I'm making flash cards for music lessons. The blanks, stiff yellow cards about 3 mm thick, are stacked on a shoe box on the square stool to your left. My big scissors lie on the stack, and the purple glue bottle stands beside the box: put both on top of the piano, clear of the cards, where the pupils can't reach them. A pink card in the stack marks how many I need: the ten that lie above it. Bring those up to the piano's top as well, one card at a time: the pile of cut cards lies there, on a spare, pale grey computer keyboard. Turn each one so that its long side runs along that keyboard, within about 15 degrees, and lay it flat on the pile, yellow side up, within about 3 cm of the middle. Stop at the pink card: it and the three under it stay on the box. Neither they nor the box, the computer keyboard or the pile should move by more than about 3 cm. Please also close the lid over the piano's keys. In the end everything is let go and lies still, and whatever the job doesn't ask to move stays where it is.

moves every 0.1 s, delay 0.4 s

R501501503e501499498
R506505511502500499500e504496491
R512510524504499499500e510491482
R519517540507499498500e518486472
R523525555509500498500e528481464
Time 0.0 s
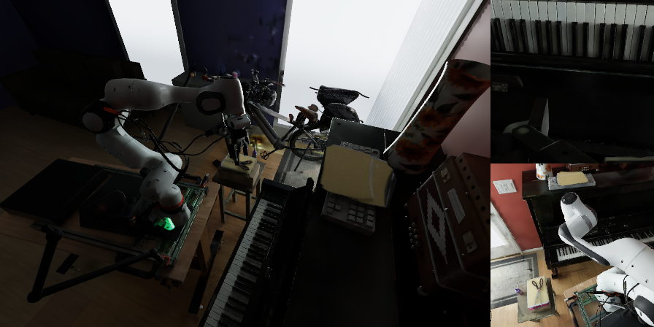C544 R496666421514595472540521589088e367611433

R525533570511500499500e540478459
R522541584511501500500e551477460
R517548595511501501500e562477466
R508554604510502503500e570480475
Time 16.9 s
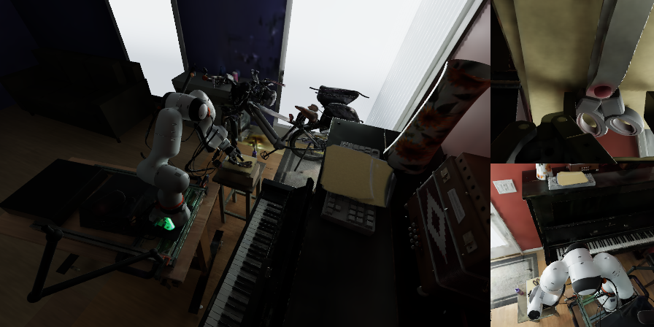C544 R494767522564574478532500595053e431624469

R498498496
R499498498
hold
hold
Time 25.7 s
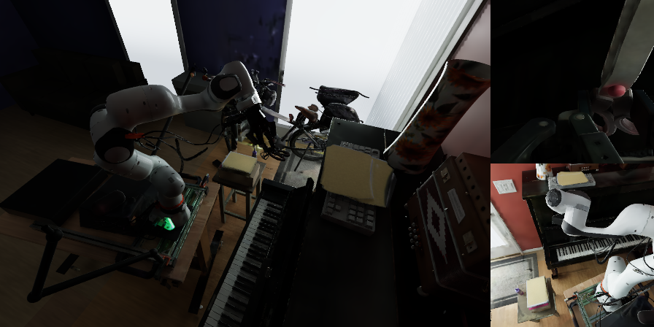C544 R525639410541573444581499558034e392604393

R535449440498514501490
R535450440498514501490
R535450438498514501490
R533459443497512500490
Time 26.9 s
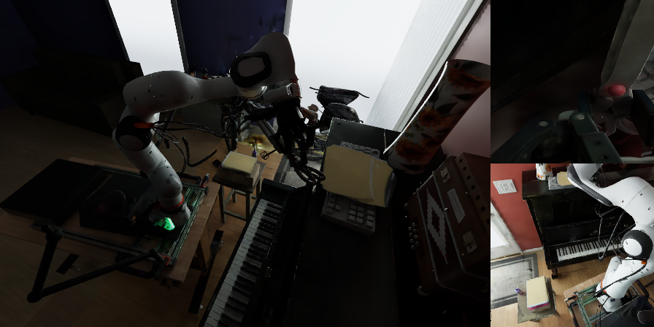C544 R538608358520575437595501532034e412601405

R527495460495501497490
R528497456494500497490
R525496462494501497490
R524497461494501498490
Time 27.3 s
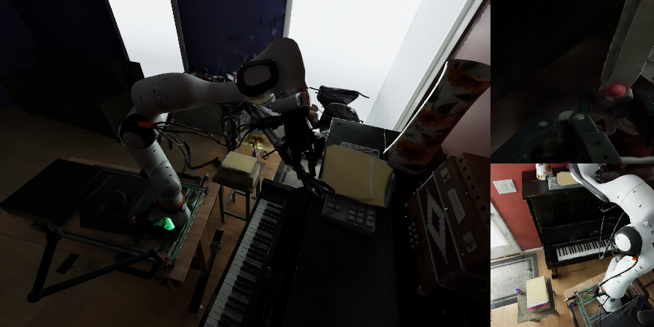C544 R541609347519576437595501531034e417601406

R525497460494500498490
R527498455493500498490
R524495461493500498490
R524496459493501499490
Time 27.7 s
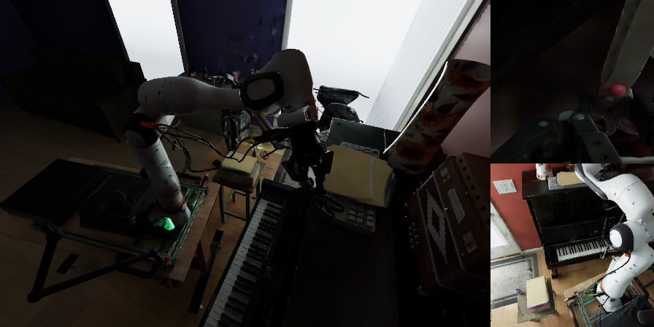C544 R544612335520576438595500531034e421601407

R525496458493500499490
R527497453492500498490
R525495459492501499490
R524496458492501499490
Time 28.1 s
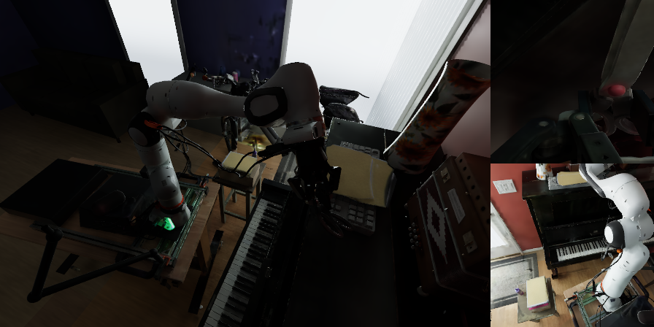C544 R547615324521576438595500532034e427603408

R526496457492500499490
R527497452491500499490
R524495459491500499490
R525497458491500500490
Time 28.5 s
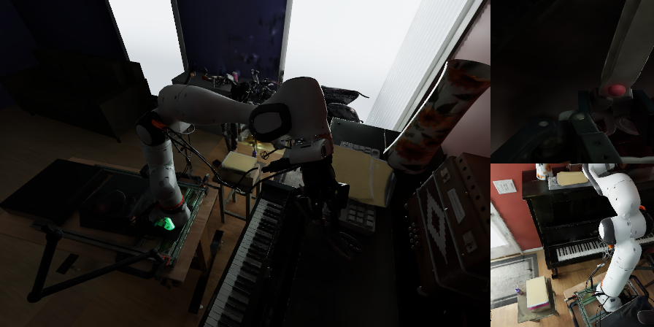C544 R549619313522576439595499532034e434605408

R527498458492500500490
R528499453492499500490
R526498459492500500490
R524508471493500500490
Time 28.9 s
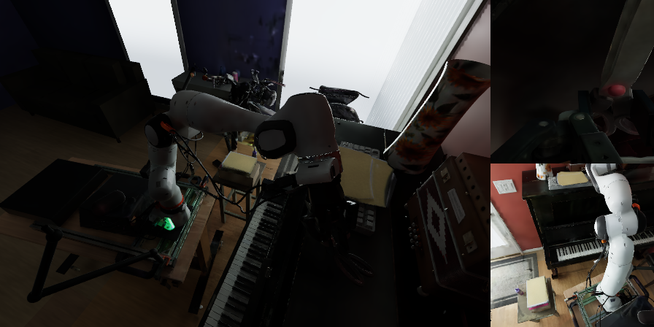C544 R552621301523575438595499533034e442608406

R522517485495500500490
R521520494497499500490
R518520497498499500490
R515516497
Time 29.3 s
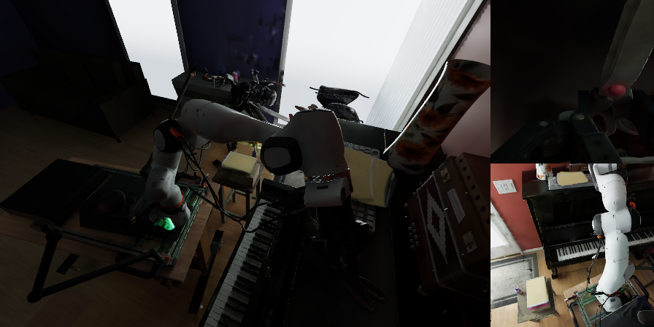C544 R554624290523575438594499533034e449613402

R513512496498500499490
R512507496497500499490
R513504496496500499490
R513501496496499498514
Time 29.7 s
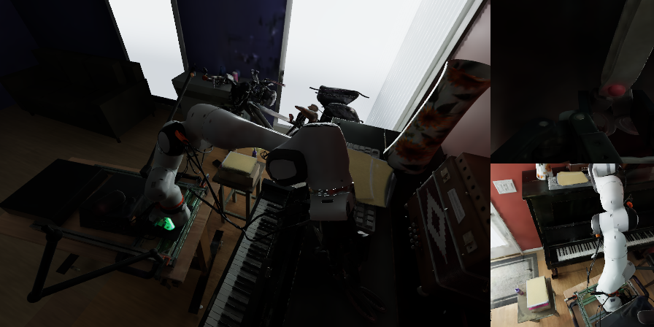C544 R556631288521576439594501533034e452615401

R513499496496499498506
R513499497496500498506
R512498497496500499500
R512498498496500499500
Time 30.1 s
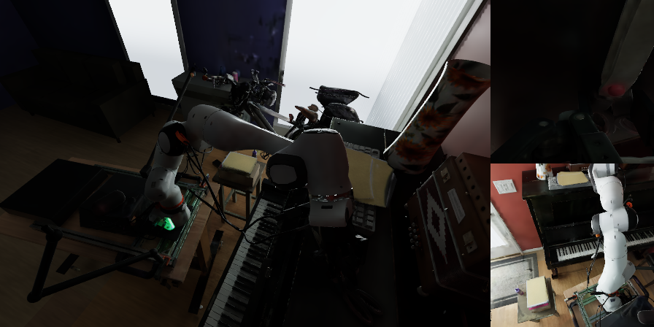C544 R556635288520577440594501533034e452615401

R512498498496500499500
R511499497496500499500
R508499497497500499500
R505499498
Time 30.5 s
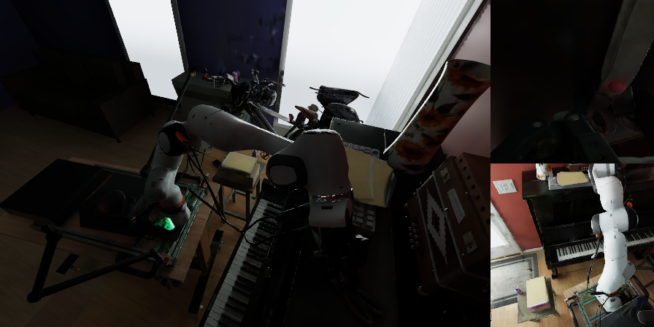C544 R556635288521577439594501533040e452615401

R502498499
R500497499
R499496499499501500513
R498497499499501500513
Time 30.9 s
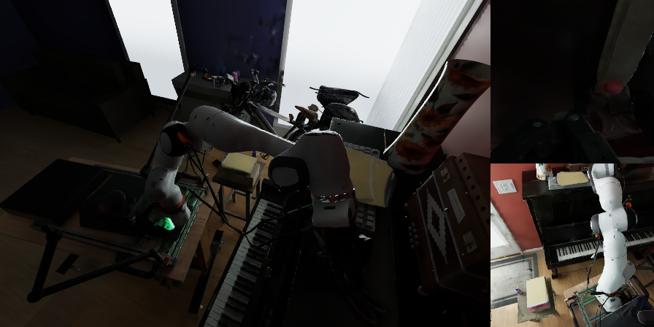C544 R559635288523575438594500534040e453616401

R498492499499501501513
R498488499
R494474509497501500500
R489464520495501500500
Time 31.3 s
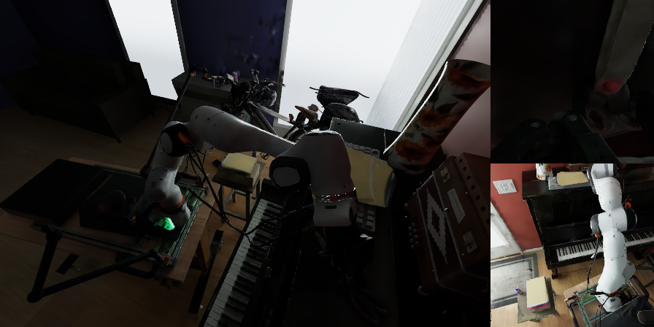C544 R560635288523575437594500534047e453616401

R485464529497499500500
R483467537500497500500
R480475538503496501500
R477481537504495501500
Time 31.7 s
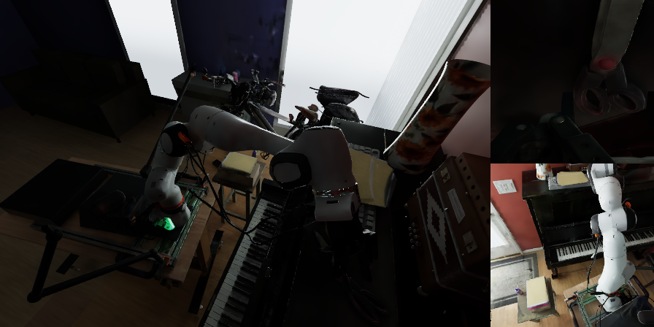C544 R560629288523572434594500534055e453616401

R480493528505496502500
R483503519506497502500
R487511512505498502500
R489513508504499502500
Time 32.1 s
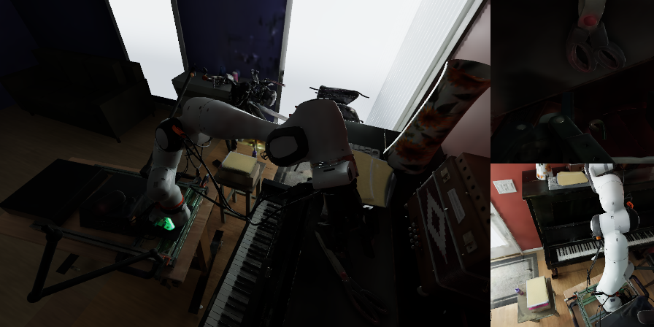C544 R559616296526567431594501535055e448612405

R491513507504499502500
R492511508504499502500
R493508506503499501500
R494505505
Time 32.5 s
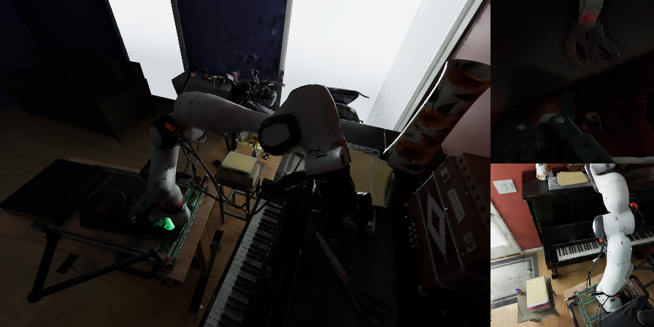C544 R556612300527568432593500537055e444609406

R495502503
R497501501
R499500500
hold
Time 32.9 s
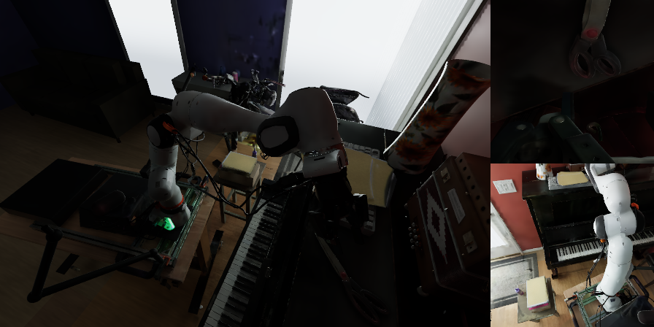C544 R555615301527570434593500538055e442609407

R502499499
R502499499
R502499499
R502499499
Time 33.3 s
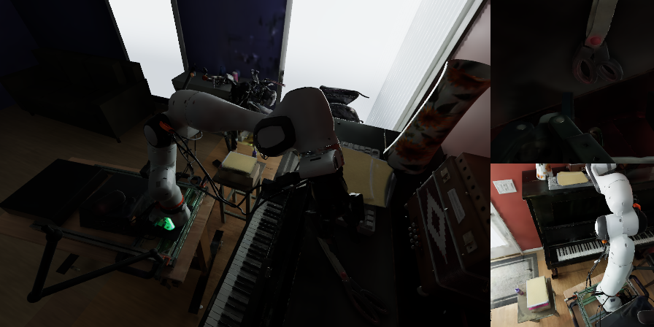C544 R554616302527571435592500538055e440608407

R501499499
R501499498
R501499498
R502497513500500501500
R503496528501499501500
R504494542502498501500
R502494539503498501500
R499494541504497501500
R498495542504497501500
R498495547505496500500
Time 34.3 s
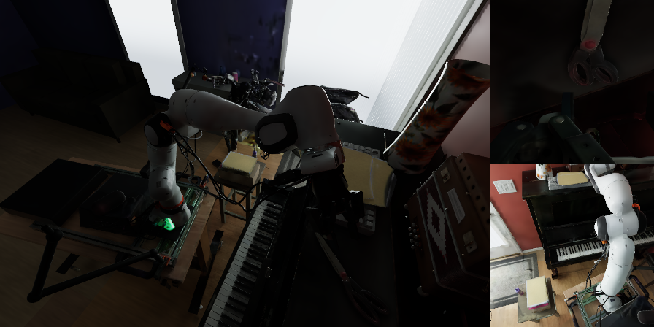C544 R555615305526571434592501538055e440607408

R498497540504497500500
R498498542505496500500
R498500544505496501500
R499500549505496501500
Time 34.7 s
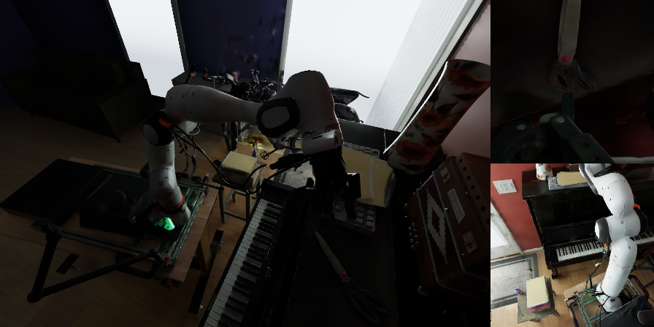C544 R556613317526572436592502539055e437606410

R498500541504496501500
R498500541504496501500
R498499543504496501500
R499499548505496501500
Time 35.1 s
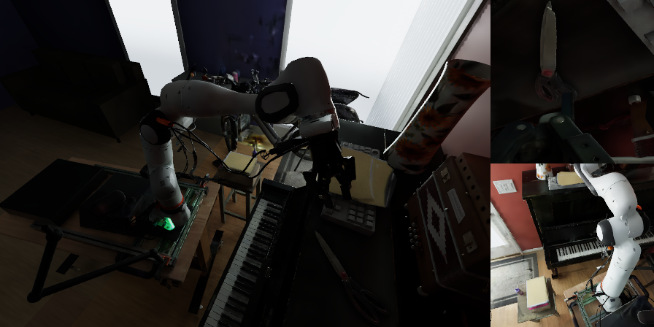C544 R557611329527574438591502541055e434605411

R499499540504496501500
R499498541504497501500
R498496542503497501500
R499494547503497501500
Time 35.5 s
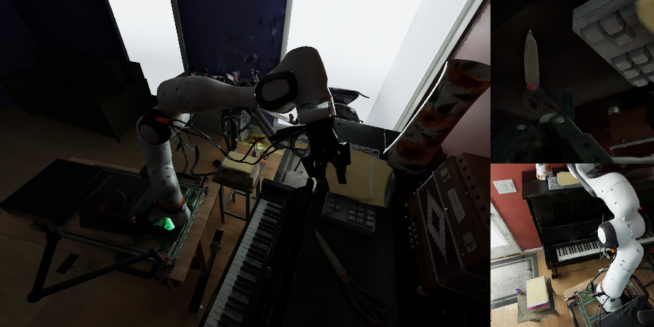C544 R558610341527576440590502543055e432604412

R499494539503497501500
R499495540503497501500
R499496541503497501500
R499496547503497501500
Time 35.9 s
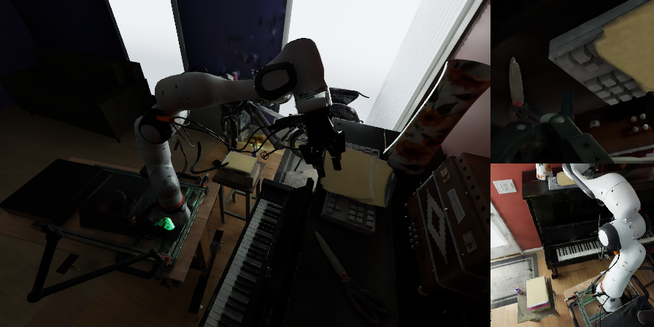C544 R558610354528578443589502545055e430603413

R499496539503497501500
R498499540502497501500
R497503541502497501500
R496507546502497501500
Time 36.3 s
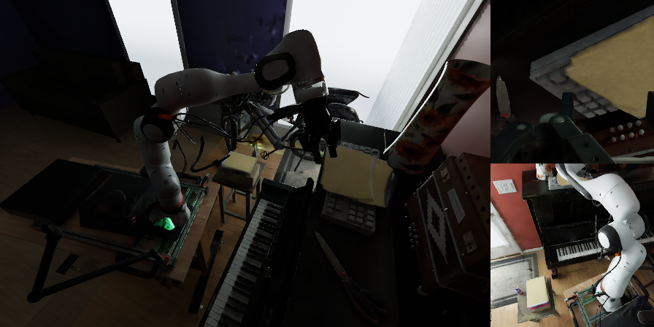C544 R559609366528579446588501547055e430603415

R496507538502497501500
R494513537502498501500
R491519537502498501500
R489524541502498500500
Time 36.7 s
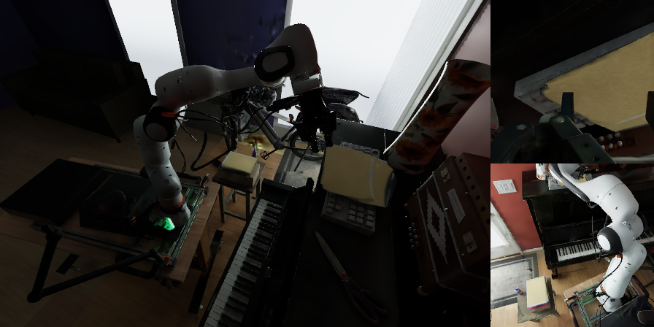C544 R559609378528580448587501549055e430603417

R490521534502497500500
R488524534502497500500
R487527534502497500500
R487531538502497500500
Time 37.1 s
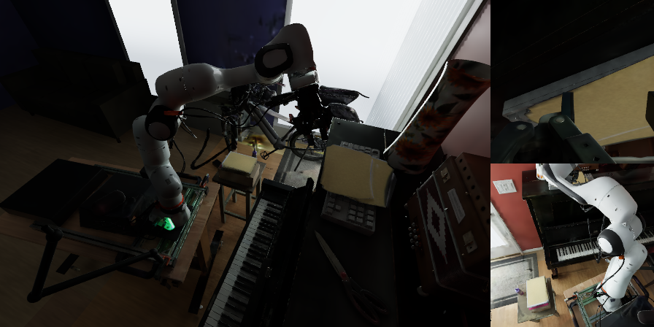C544 R559612389528581448587501549055e429603418

R489526532502497500500
R490527533502496500500
R490528534502496499500
R489531537502496499500
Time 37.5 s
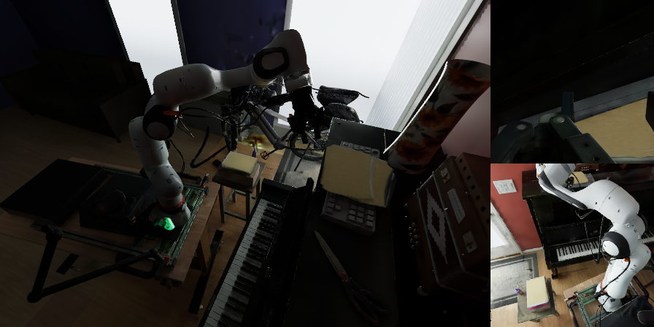C544 R557619398528581448587501549055e426602418

R492525531501496499500
R492526532501496498500
R493527534502496498500
R492531538502496498500
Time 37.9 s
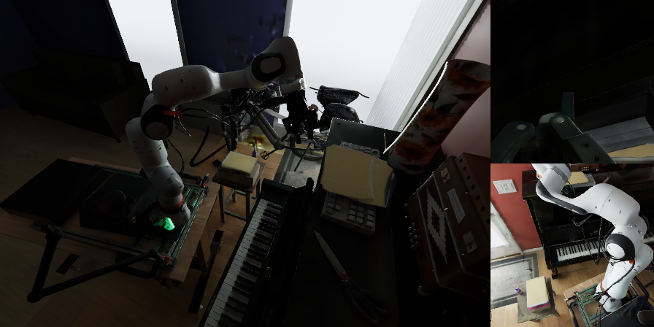C544 R554626408527581448587502549055e423601417

R493525532502496498500
R493526532502496498500
R492527534502496498500
R491530537502497498500
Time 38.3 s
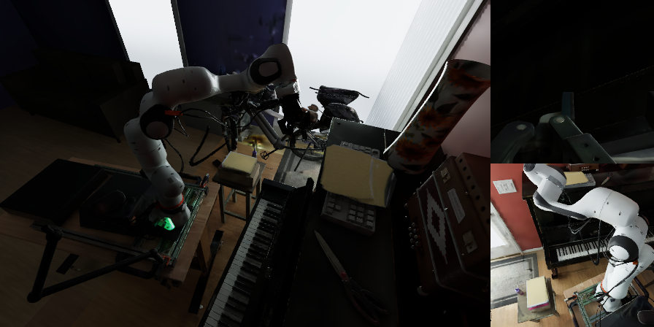C544 R552634417527581448587503549055e421601417

R492524531502497498500
R493525532502497499500
R493527534502496499500
R493531538502496499500
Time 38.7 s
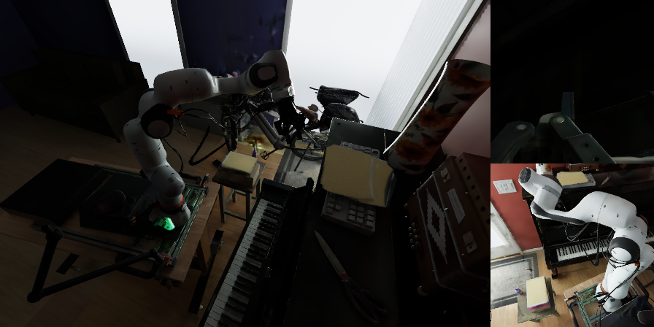C544 R550642426527581448587502550055e421601418

R495526532502497499500
R496528533501497499500
R496529535501497499500
R496532539502497499500
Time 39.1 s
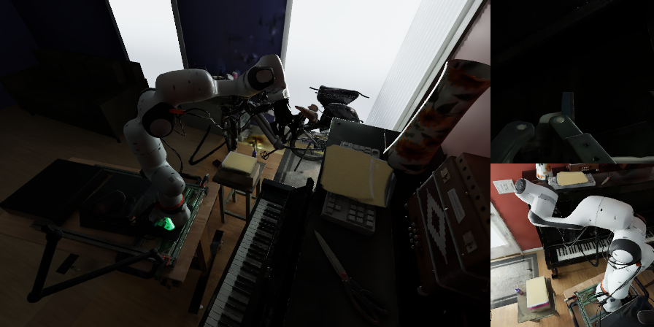C544 R548648435528581449586502550055e420601419

R497527533502497499500
R496528534502497499500
R496530536502498499500
R495533540502498500500
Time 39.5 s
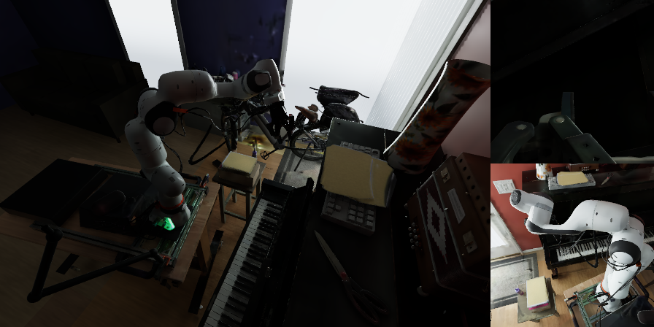C544 R546656444528581449586502551055e421601421

R496528534502498500500
R496529535503498500500
R495530537503498500500
R493533541503498500500
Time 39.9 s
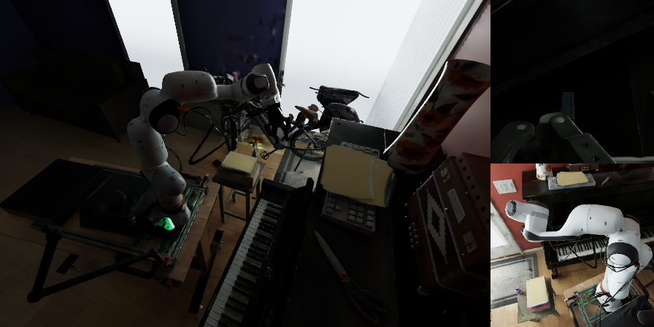C544 R544663453529580448586502551055e422602424

R494529535503498501500
R494531537504498501500
R494532538504498501500
R493534542504498502500
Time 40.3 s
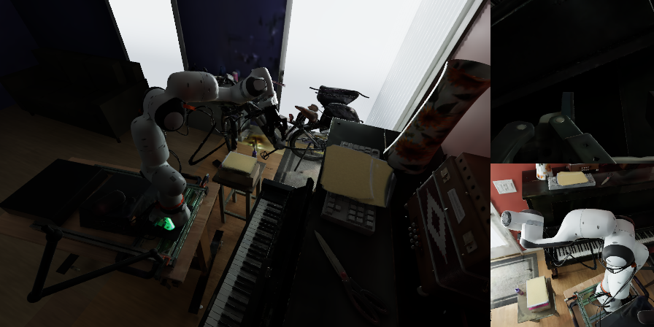C544 R542670462530580447586501552055e425603428

R493529536504498502500
R493530538504499502500
R494531540504499502500
R494533544505499502500
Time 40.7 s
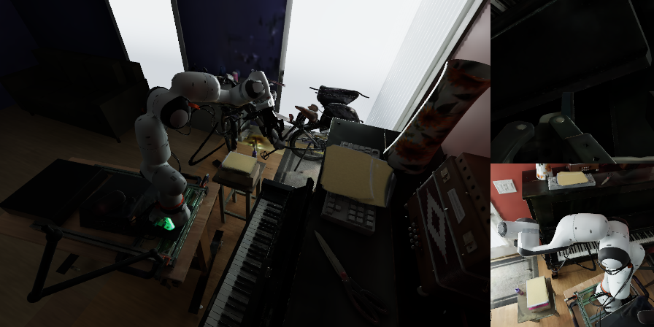C544 R541678471531579447585501552055e427604433

R496528538504499502500
R496528539504499502500
R495529541504499502500
R494532545504499502500
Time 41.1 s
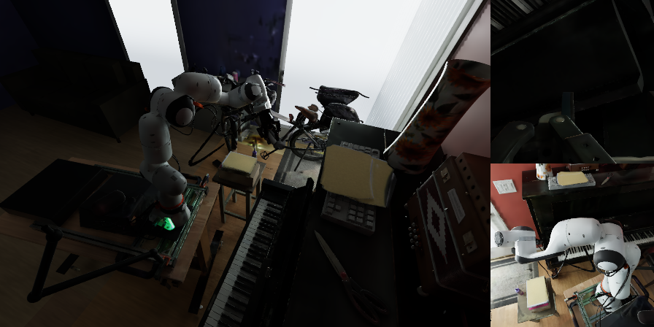C544 R538686480532579447585501553055e429606437

R495528539504500502500
R495529540504500502500
R495530542504500502500
R495533546504499502500
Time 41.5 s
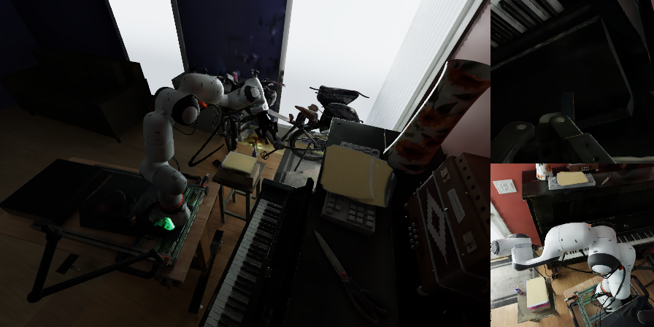C544 R536693489532579448584501554055e431609443

R496528540504499502500
R495530541504500502500
R495531542504500502500
R494533545504500503500
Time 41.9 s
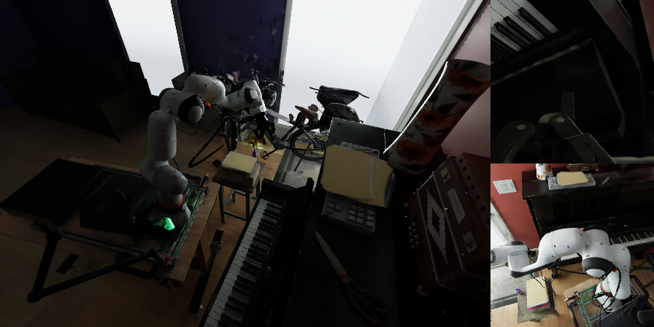C544 R534701498533579448584501554055e434612449

R495528539504500503500
R494530540504500503500
R494531542504500503500
R493533545504500503500
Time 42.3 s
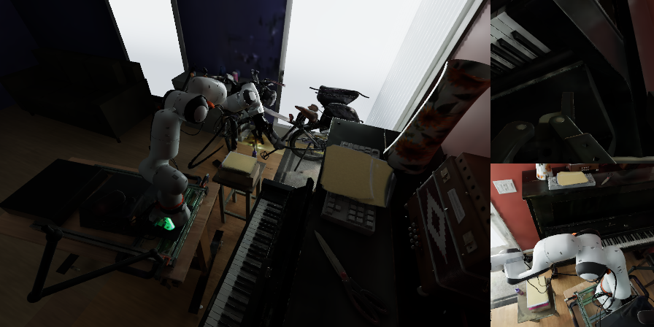C544 R532708507533579448584501554055e436617455

R494528539503500503500
R493529540503500502500
R492530541503500503500
R490533544503500503500
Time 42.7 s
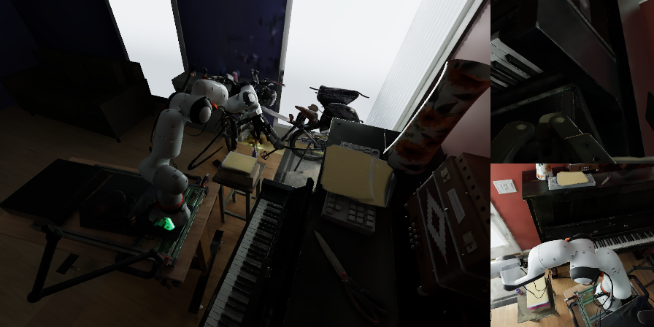C544 R531716517533579449584500555055e438622462

R491528537502501503500
R490529537501500503500
R489529538501499503500
R486532541501498503500
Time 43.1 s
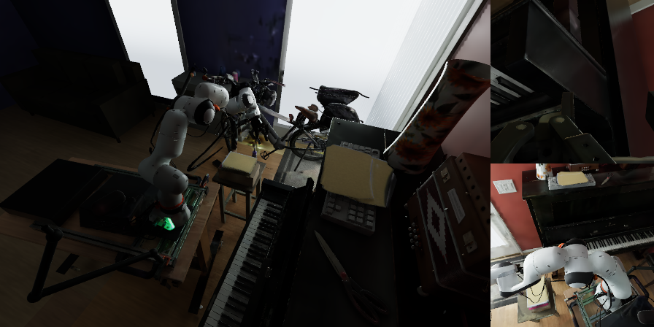C544 R529724526534579450583499556055e440629468

R487526535501499503500
R485527535500497502500
R483528536500495502500
R480531538499493501500
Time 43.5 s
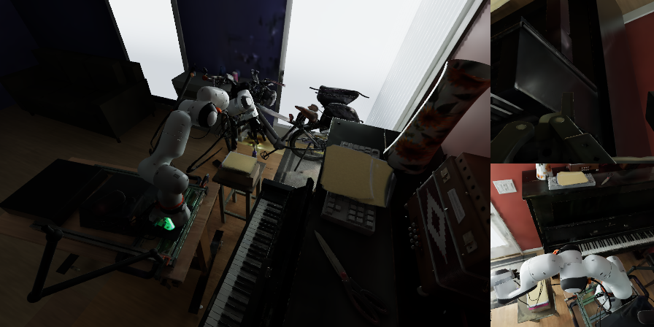C544 R527731536536579450582499558055e441637475

R484525531499494501500
R483526531498492499500
R483526532498489498500
R481527533498488498500
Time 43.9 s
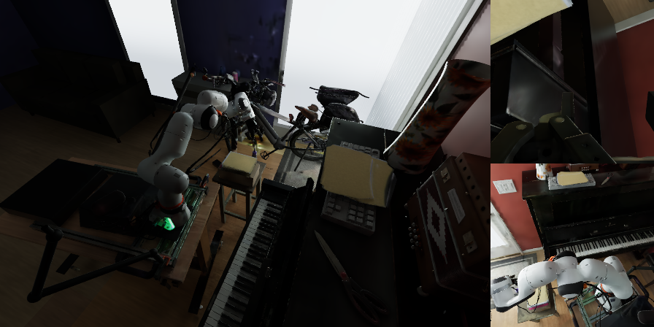C544 R523739545538578451579499561055e440644480

R483524530499489499500
R485523529499489499500
R489520526500490499500
R491518524500490499500
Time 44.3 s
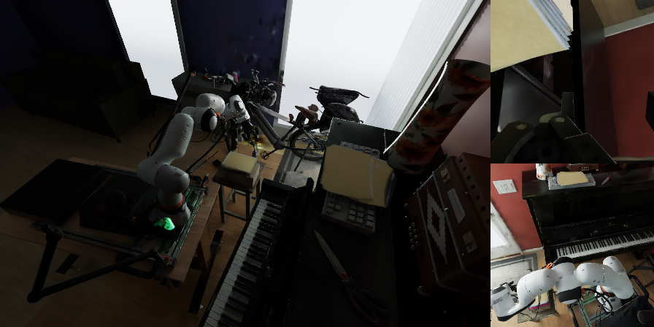C544 R517746552544576452574500567055e438651485

R492517522500491500500
R493515520500492500500
R494513518501493501500
R495511517501494501500
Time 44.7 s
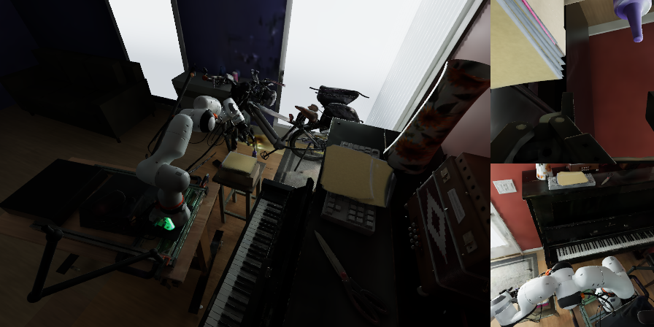C544 R512752558550573454567501574055e434655488

R496510515501494501500
R496510515501494501500
R496511515501494501500
R497510513501495502500
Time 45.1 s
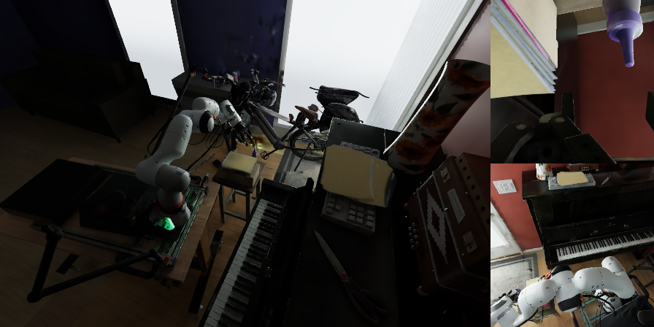C544 R509755562554572456563500578055e432657489

R498508511501496502500
R500506510501496502500
R501505509501497502500
R501505509501497502500
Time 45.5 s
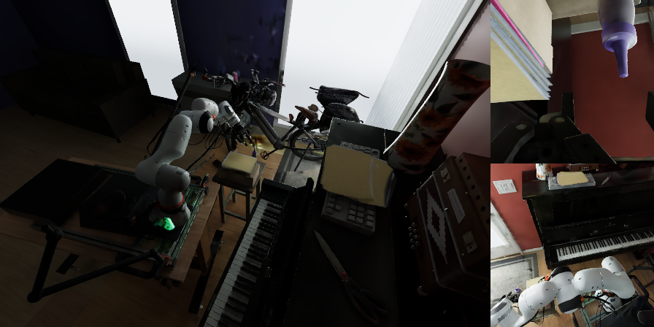C544 R508757564556571457560500580055e431658490

R500505509501497502500
R500505507501497502500
R500504505
R500503502
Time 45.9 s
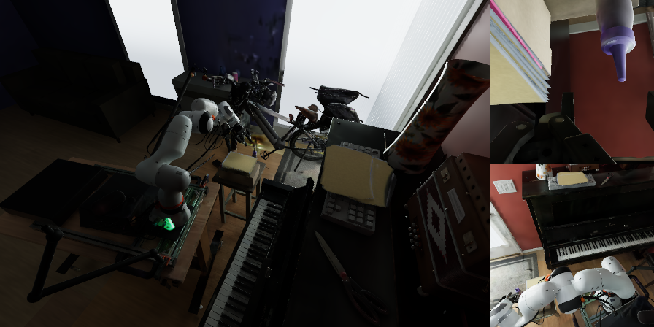C544 R507757564557571458560500580055e431659490

hold
hold
hold
hold
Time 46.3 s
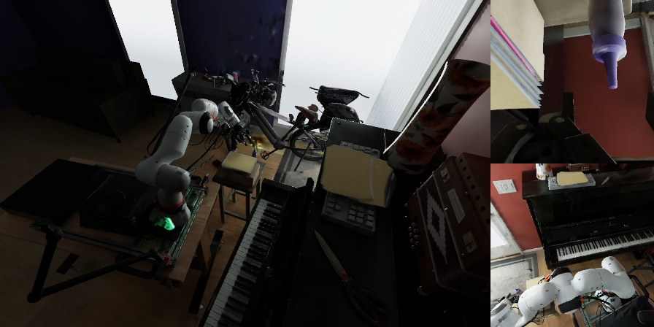C544 R507758566557572460558500582055e431660490

R508513500
R515525500
R515526501
R517531497
R517532494
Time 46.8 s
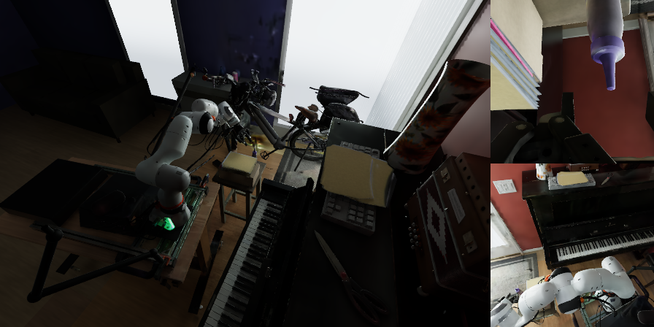C544 R508759566557572460557500582055e432661491

R517530492
R516527492
R513521493
R510516495
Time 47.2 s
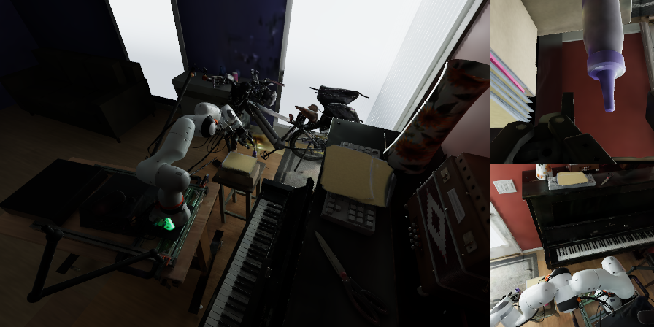C544 R512766565556572460558501582055e434666491

R507510498
R505506499
R503503501
R502501501
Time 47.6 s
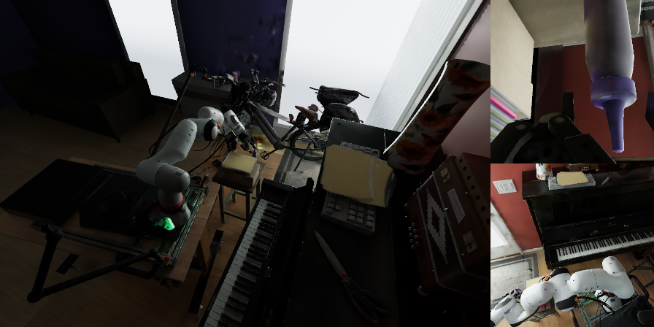C544 R517775562556572460558501582055e436671491

R502500501500500499468
R501500501500500499468
R501500500500500499471
R501500500500500499480
